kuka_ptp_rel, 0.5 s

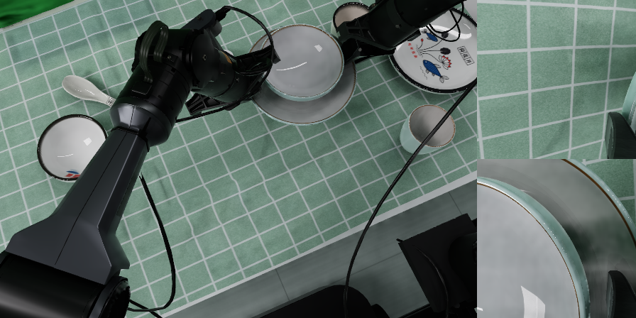R joints -5 100 -67 28 58 -13, 355 -241 102, 15 39 -91, -8 -91 -40, 13. L joints -40 121 -102 -18 53 -35, 358 -72 104, 11 -45 -89, 3 -89 45, 11. Camera 94 54 681, 28 -11 -95, -38 -92 0

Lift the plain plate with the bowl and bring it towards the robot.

R: PTP_REL {A1 -0.14, A2 -0.03, A3 -0.16, A4 -0.04, A5 0.20, A6 -0.07}
R: GRIP(0.0)
L: PTP_REL {A1 -0.09, A2 0.08, A3 -0.27, A4 0.10, A5 0.10, A6 -0.19}
L: GRIP(0.0)
